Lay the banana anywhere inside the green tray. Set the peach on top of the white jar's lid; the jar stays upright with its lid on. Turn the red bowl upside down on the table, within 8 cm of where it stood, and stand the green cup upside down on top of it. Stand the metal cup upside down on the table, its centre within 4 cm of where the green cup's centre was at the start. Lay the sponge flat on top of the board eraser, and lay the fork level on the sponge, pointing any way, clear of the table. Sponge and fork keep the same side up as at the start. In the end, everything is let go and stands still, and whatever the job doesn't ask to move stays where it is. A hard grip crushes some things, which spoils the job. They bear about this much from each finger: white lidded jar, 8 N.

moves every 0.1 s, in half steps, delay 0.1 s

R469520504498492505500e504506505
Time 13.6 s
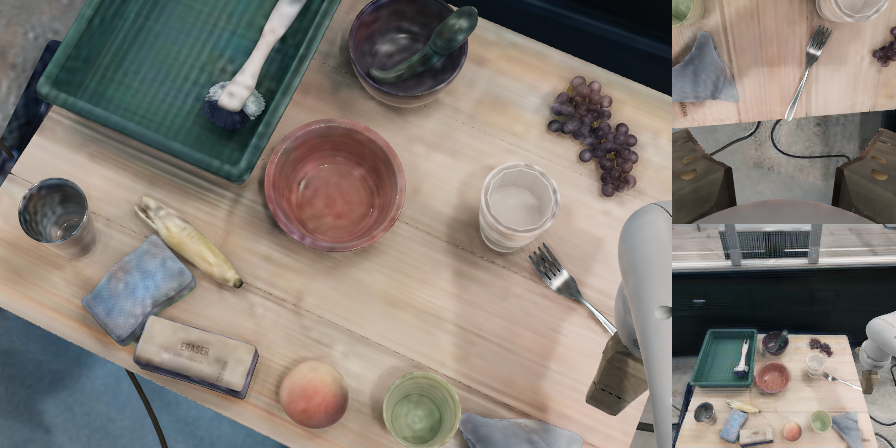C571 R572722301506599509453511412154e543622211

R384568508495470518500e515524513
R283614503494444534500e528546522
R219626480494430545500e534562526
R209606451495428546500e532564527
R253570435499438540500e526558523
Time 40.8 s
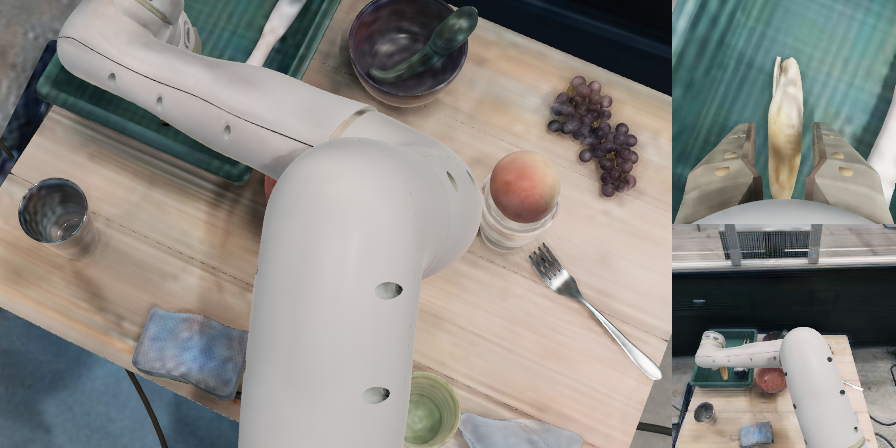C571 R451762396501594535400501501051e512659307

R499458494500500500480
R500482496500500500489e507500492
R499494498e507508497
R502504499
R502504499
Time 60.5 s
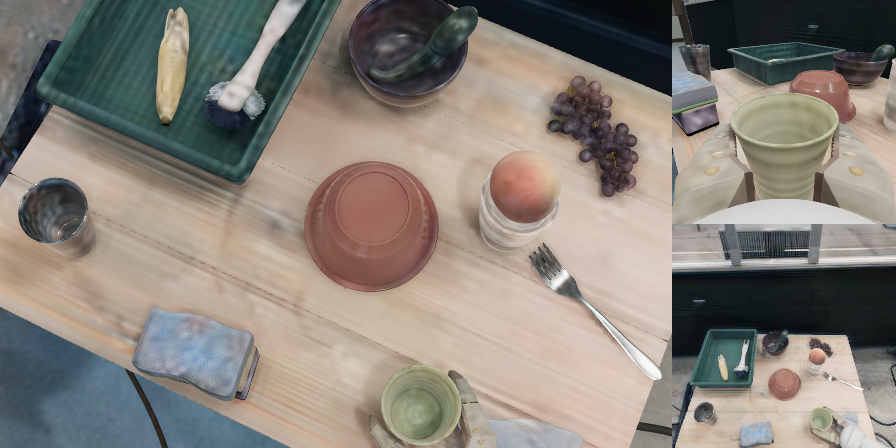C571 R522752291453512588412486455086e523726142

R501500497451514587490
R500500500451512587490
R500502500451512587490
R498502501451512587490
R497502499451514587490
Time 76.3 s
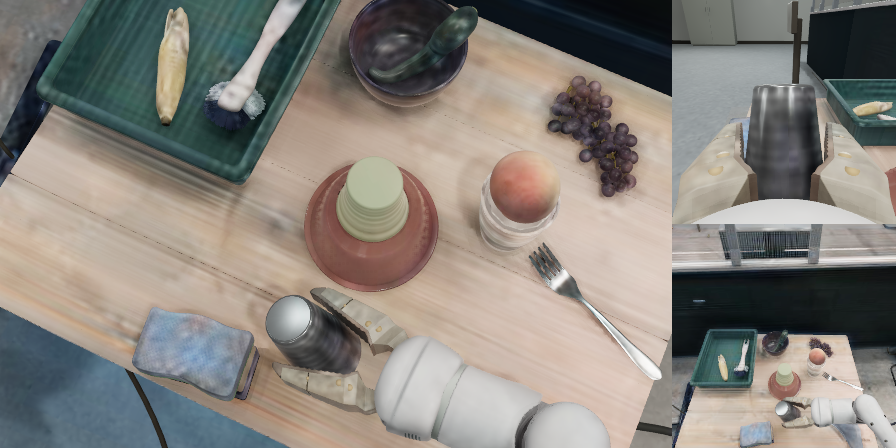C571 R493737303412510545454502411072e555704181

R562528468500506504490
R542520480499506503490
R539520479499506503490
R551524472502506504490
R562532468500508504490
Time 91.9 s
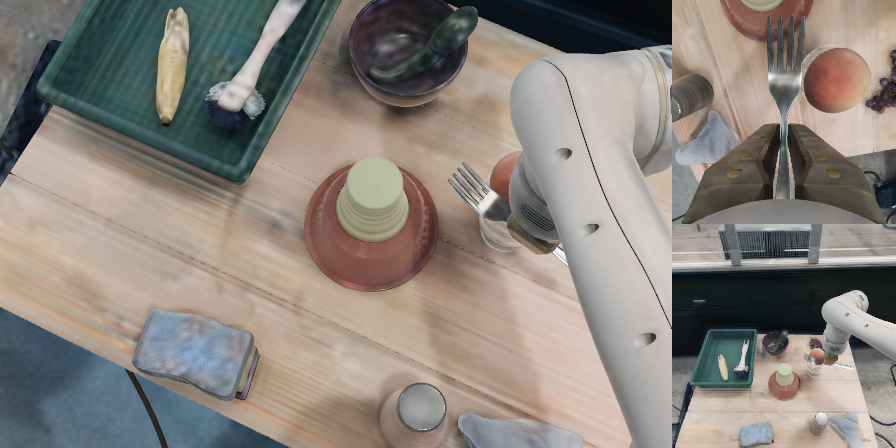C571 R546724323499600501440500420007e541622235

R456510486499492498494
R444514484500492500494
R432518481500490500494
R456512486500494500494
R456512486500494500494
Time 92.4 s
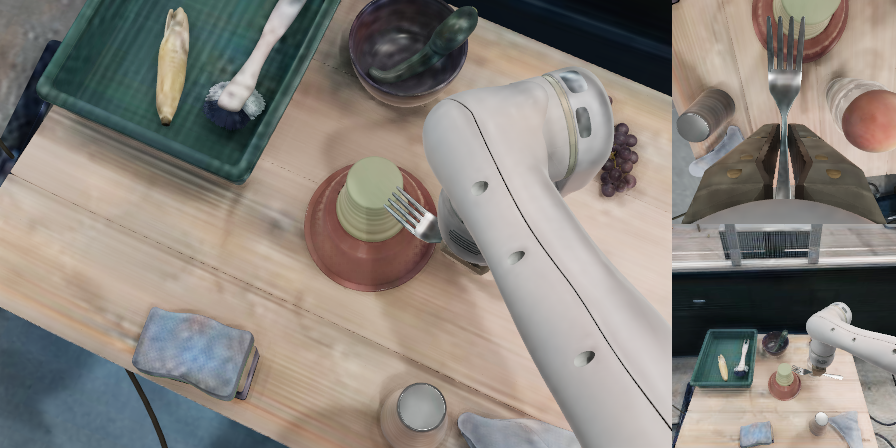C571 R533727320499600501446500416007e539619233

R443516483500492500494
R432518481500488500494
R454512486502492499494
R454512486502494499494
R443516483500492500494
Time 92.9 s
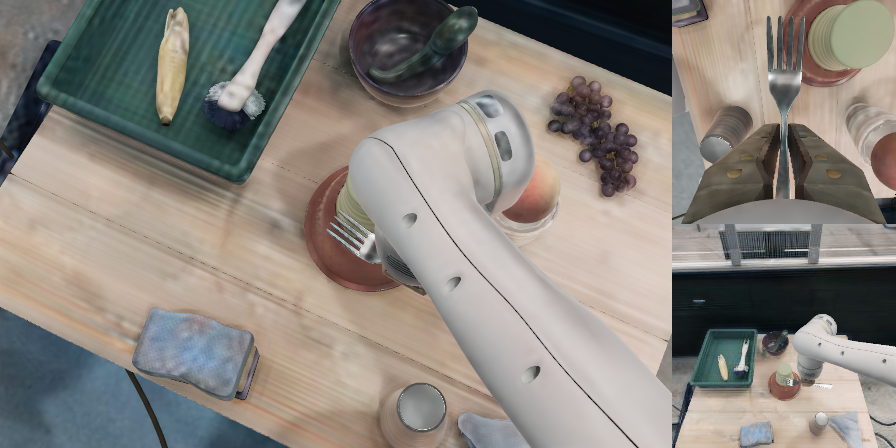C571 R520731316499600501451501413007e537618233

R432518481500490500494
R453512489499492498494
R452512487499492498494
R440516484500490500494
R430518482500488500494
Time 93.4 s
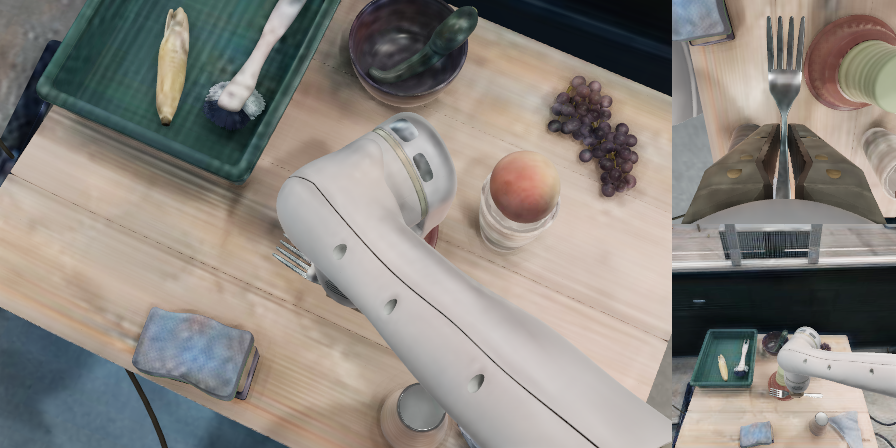C571 R505735312499600501457500410007e535617235

R453512489500492500494
R451514490502492499494
R440518484502492499494
R429518480500488500494
R452512487500492500494
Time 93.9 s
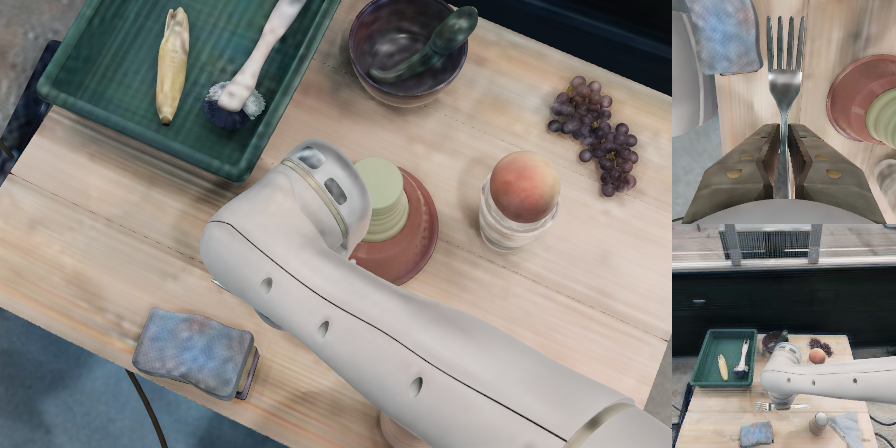C571 R490739308499600501463501407007e533616240

R451512490500492500494
R440516486500490500494
R427520481500488500494
R449516486500492500494
R450518488500490500494
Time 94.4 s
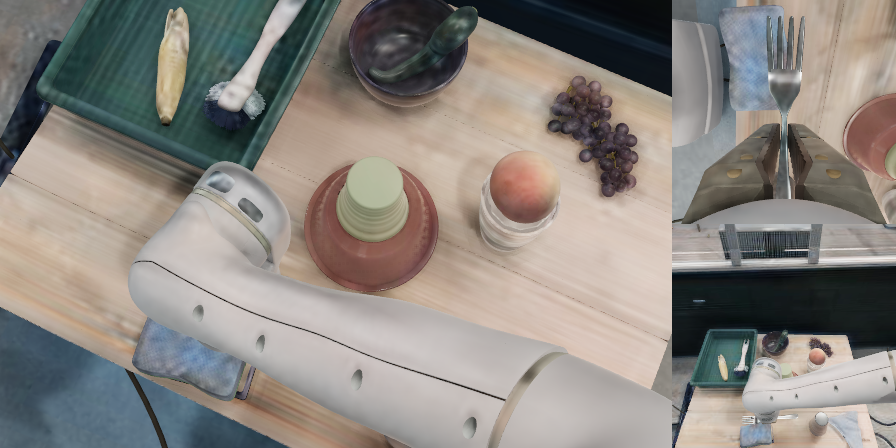C571 R477742304499600501469501405007e531617248

R442524485500490500494
R437526483499490503494
R454536486498492501494
R469546490
R481544493
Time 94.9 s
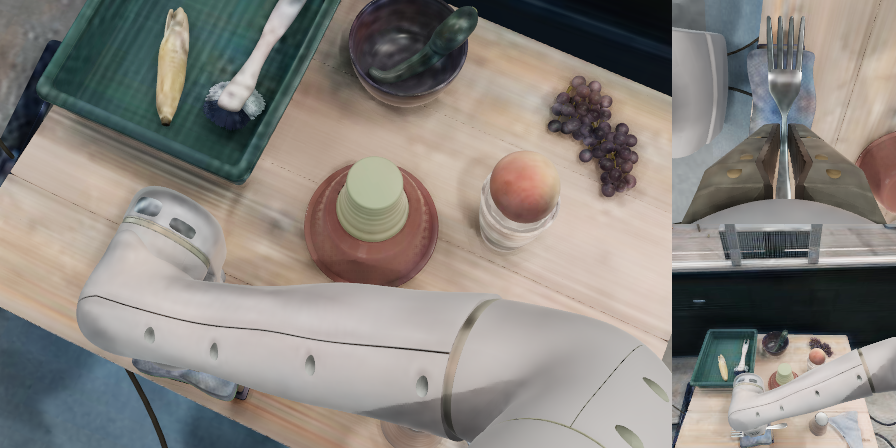C571 R466749302499600501474501403007e529620257

R493538494
R498526496500498500524
R499516498500498500524
R499508498500500500517
R501506497
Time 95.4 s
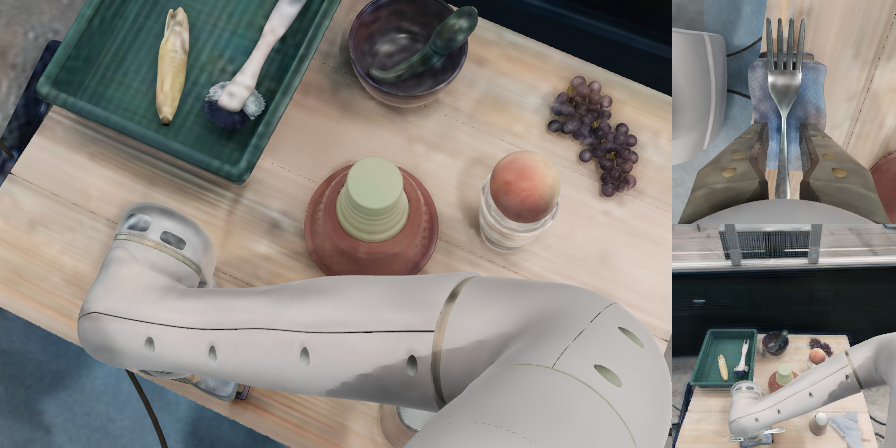C571 R465755301499600501475501403029e529623262

R501490497
R500476500
R501442502
R503418501
R504402503
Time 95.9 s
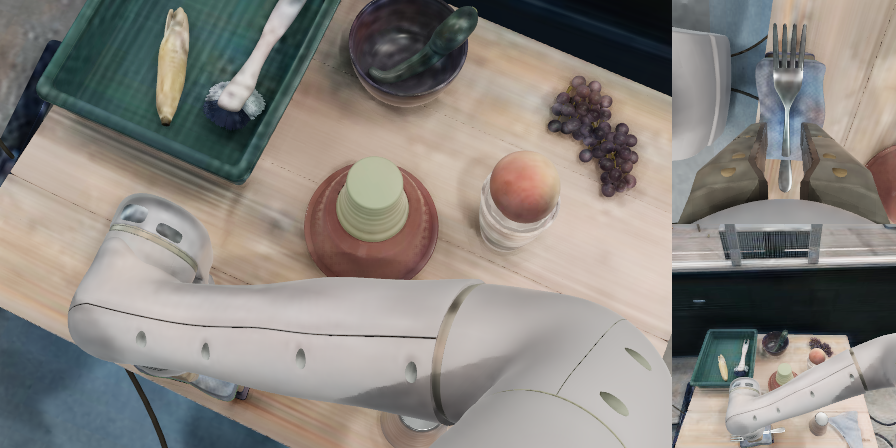C571 R464745301499600500476500403029e528619257

R504400503
R504424505
R504448503
R502476499
R503492501
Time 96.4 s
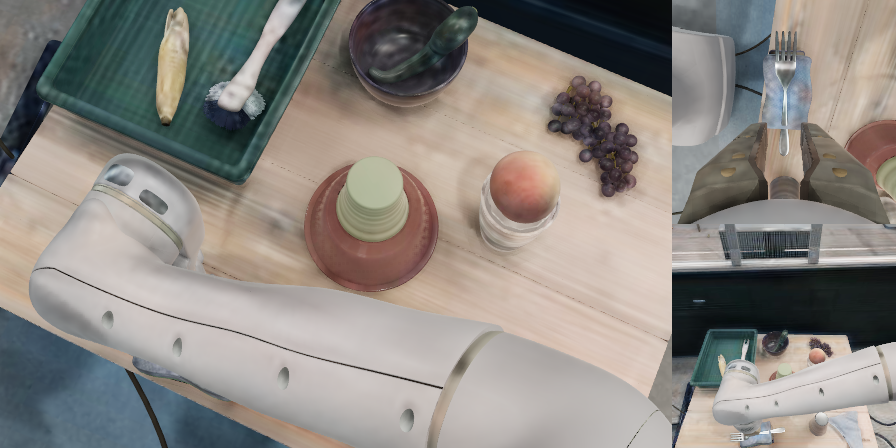C571 R464728301499600501475501403029e525611245

hold
hold
hold
hold
hold
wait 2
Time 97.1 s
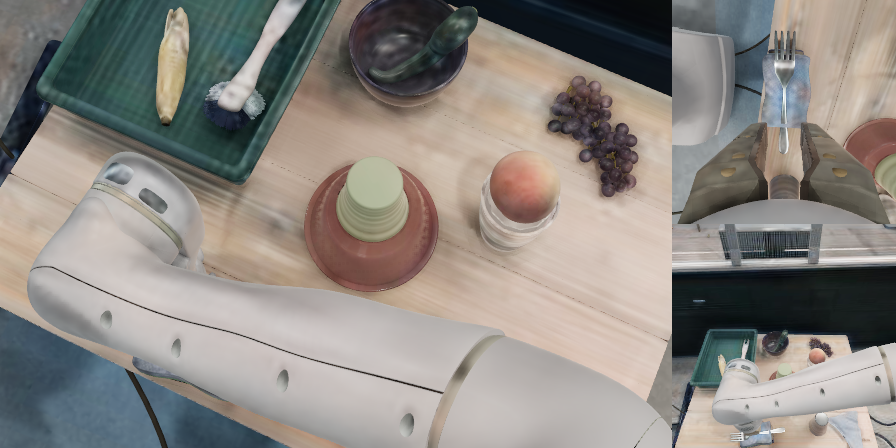C571 R465728301499600501475501403029e525610244

hold
hold
hold
hold
hold
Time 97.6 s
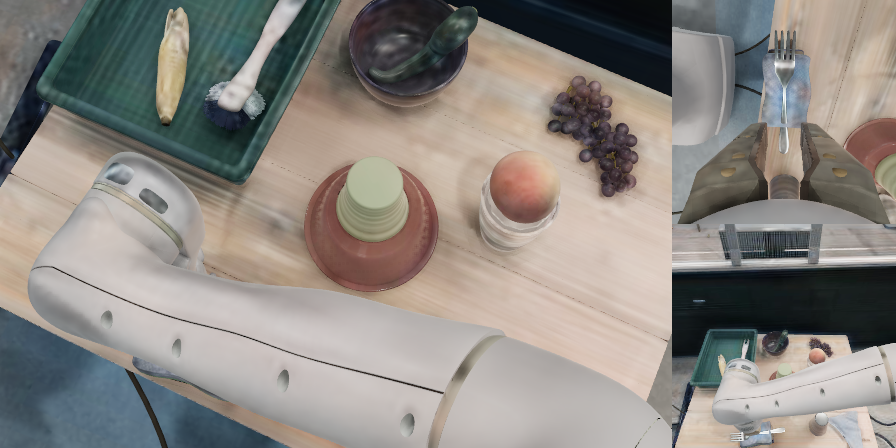C571 R465728301499600501475501403029e525611244

done
